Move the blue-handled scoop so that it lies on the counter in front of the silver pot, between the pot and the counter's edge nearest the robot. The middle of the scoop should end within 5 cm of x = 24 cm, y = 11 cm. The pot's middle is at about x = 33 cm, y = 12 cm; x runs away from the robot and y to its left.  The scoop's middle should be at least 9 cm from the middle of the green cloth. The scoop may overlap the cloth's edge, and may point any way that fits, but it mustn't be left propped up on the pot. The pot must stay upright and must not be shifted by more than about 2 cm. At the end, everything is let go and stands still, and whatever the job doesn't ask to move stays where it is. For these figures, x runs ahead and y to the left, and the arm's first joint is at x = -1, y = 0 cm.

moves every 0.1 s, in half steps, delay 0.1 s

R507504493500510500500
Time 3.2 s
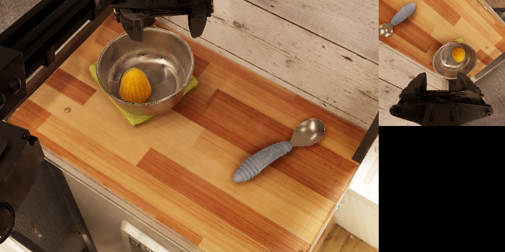C559 R497616348504597523400505497049

R519504488502522500500
R533512472500530502500
R548518461500536502500
R558524456500540500500
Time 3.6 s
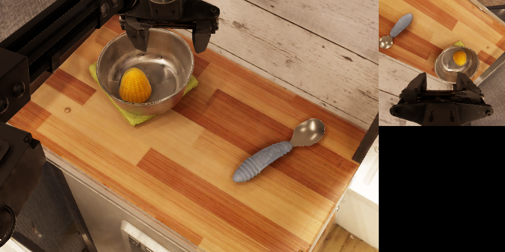C559 R499619344504598520401502512049

R558524456502538500500
R556526456502538500500
R556530456502540500500
R552534456500538500500
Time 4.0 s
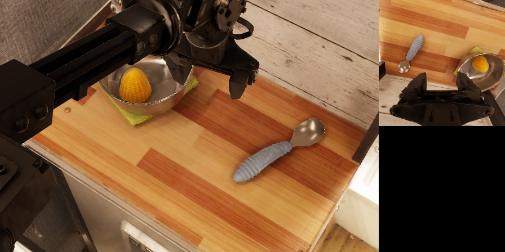C559 R511626335508598517409500541049

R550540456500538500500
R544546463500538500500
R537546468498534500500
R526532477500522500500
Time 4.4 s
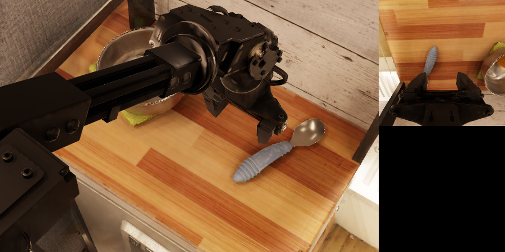C559 R518634328511599513423500563049

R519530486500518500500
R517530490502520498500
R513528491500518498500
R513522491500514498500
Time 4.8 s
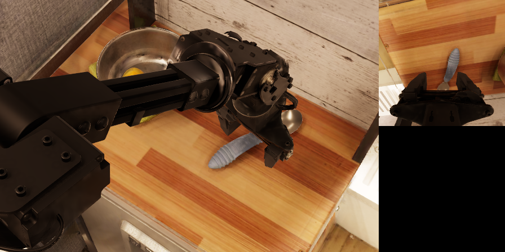C559 R521640326511599511431500573049

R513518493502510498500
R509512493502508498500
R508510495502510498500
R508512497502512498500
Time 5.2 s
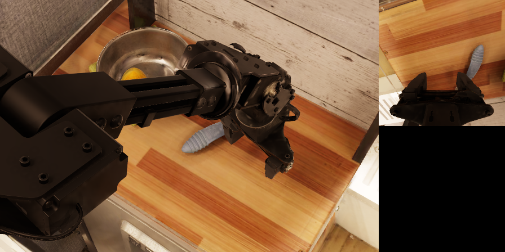C559 R521643325512599510436500577049

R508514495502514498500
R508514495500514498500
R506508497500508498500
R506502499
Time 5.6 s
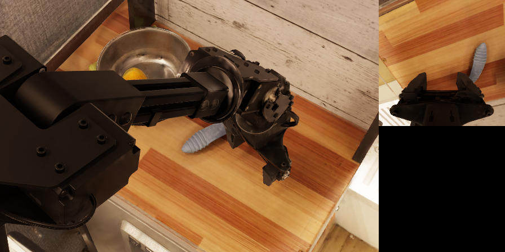C559 R522646324511599508443500582049

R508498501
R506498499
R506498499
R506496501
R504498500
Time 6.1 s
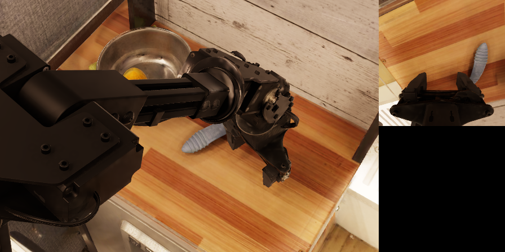C559 R522646324512599508443500582049

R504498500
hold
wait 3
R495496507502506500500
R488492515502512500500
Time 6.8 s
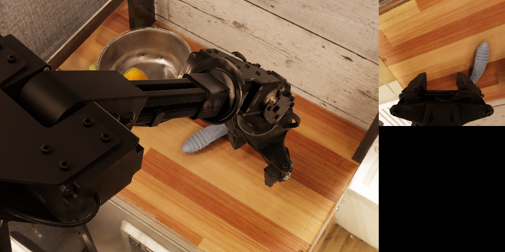C559 R522646324513599508445500584049

R473488533500516500500
R459484551500516500500
R454498557500510500500
R459512553500508500500
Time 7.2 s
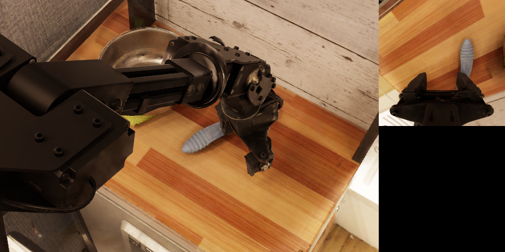C559 R517645331515599507459499591049

R475526533
R488538517
R495528509500498500481
R495518507500498500481
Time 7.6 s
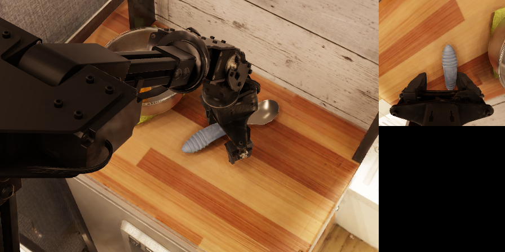C559 R514650334515599506462500592041

R495508509500496500460
R495502507500496500468
R495500507500496500483
R495500507500498500483
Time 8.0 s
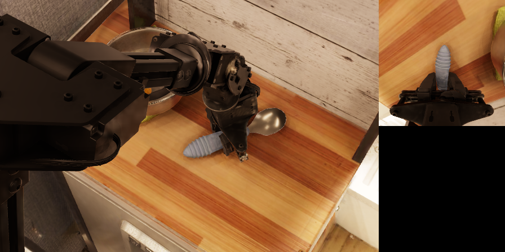C559 R515651334515599506462500592019

R495498509502498500483
R495496509
R495492507
R496480502
R498468502
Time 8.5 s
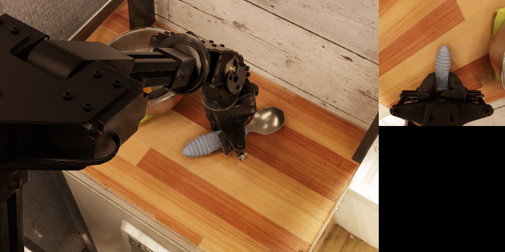C559 R514651334515599506461500592019

R498458502500482500490
R498452504500468500490
R500466504502482500490
R502484504
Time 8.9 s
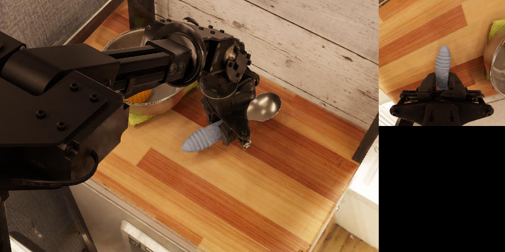C559 R514644334514599508448501586019

R502494502
R500494502
R500494502
R500496500
R502496500
R500496502
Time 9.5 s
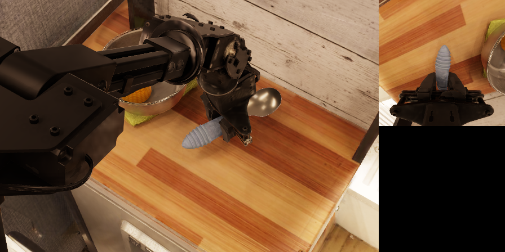C559 R513644335514599508448500586019

hold
hold
hold
R500500500500488500490
R500500498500476500490
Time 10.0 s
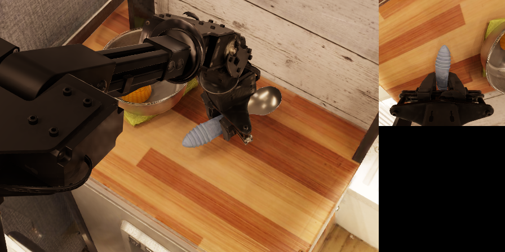C559 R513644335513599508445500583019

R499500494500468500490
R499500490500464498490
R500502482500466500490
R498504478500466500490
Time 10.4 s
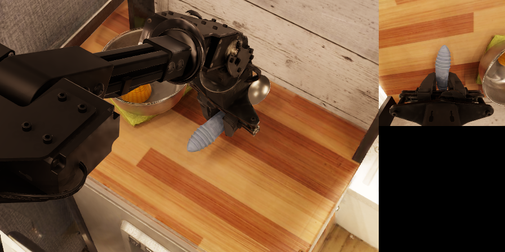C559 R512642334509599511423500564019

R497504474500466500490
R495504472500466500490
R495504470500466500490
R491504469500464500490
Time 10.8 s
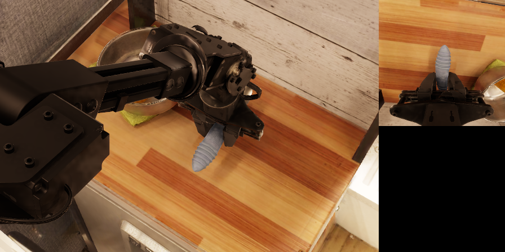C559 R511642331505599514410499543019

R486504465500466500490
R486502463500466500490
R482502462500466498490
R478502460500466500490
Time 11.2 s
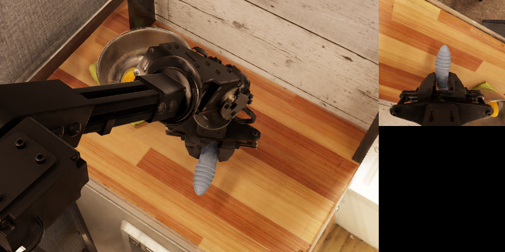C559 R507642324500599515401498511019

R470504461500464500490
R468504461500466500490
R456504464500466500490
R451502471500466500490
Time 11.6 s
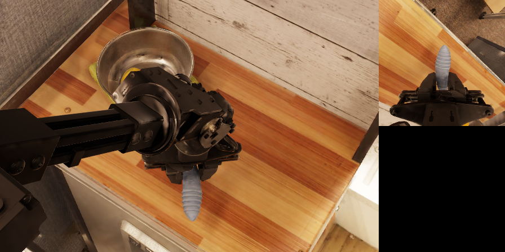C559 R502642318496599515401498486019

R444504486500462500490
R438506501498460500490
R440510519498464500490
R445514530498468500490
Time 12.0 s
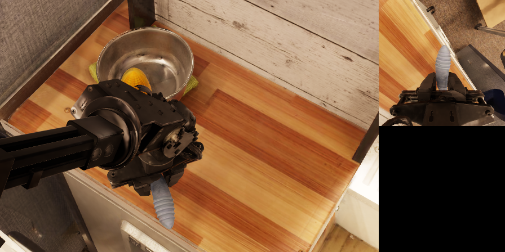C559 R490642317492599514409498459019

R468512518498480500490
R480516520500492500490
R483518530
R479518532
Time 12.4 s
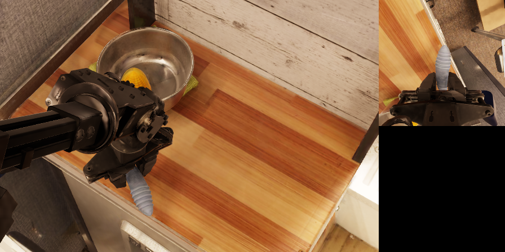C559 R485645321490599512414497449019

R488512517
R493514513
R496516515
R495518513
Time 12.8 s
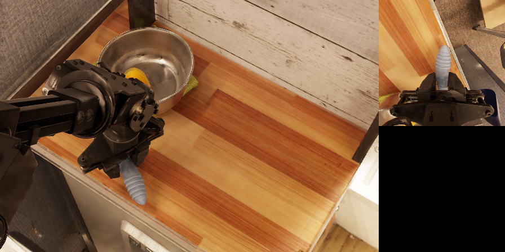C559 R483647324490599512414497449019

R495516511
R495516511
R495510509
R496512504
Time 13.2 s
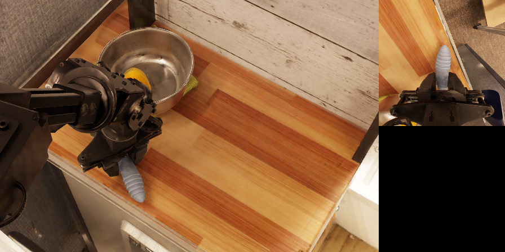C559 R482649326490599512414497449019

R498516504
R498512502
R498506502
R498504502
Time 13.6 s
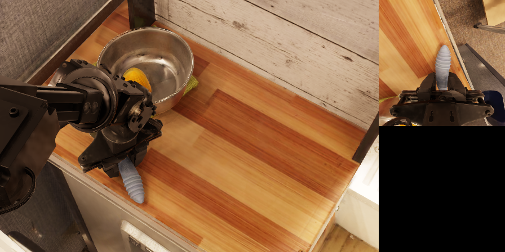C559 R482651326490599512413497450019

R498504502
R498504502
hold
hold
R500502500500500500519
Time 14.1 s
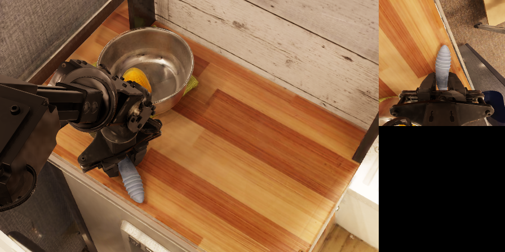C559 R482651326490599512414498450019

R500500500500500500519
R500500500500502500514
hold
hold
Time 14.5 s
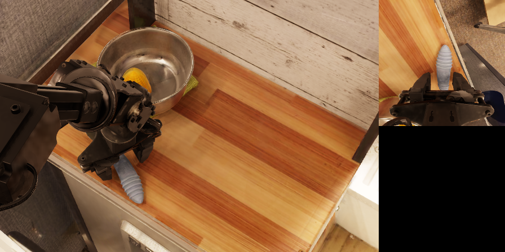C559 R482651326490599513413498450036

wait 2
R500486500
R500472504
R500446504500500500513
R500422502500498500513
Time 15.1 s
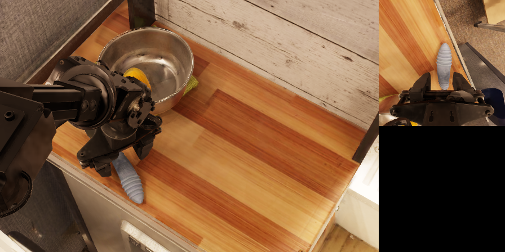C559 R482647327490599512413497451042

R500410502502498498507
R500408500
R500426500
R502444500
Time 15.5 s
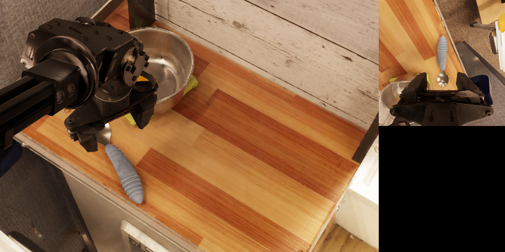C559 R482630327490599513413498450049

R502470498
R502488498
R502496496
R502498496
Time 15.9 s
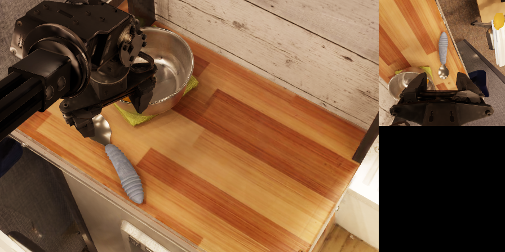C559 R482627328490599513413498450049

R502498496
R502498496
hold
hold
hold
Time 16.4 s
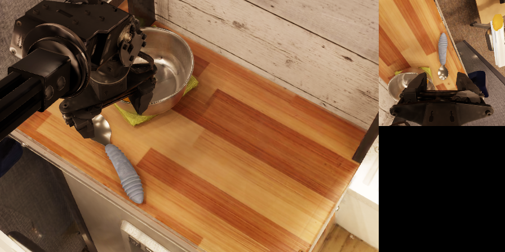C559 R482627327490599513413498450049

hold
hold
hold
hold
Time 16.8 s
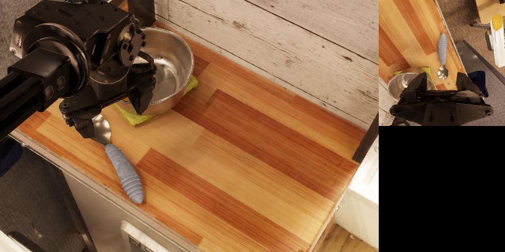C559 R482626327490599512413498450049

hold
hold
hold
hold
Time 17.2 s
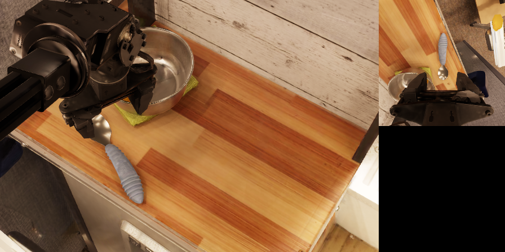C559 R482626327490599512413498450049

hold
hold
hold
hold
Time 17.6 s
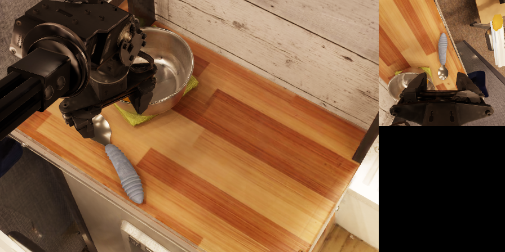C559 R482626327490599512413498450049

done
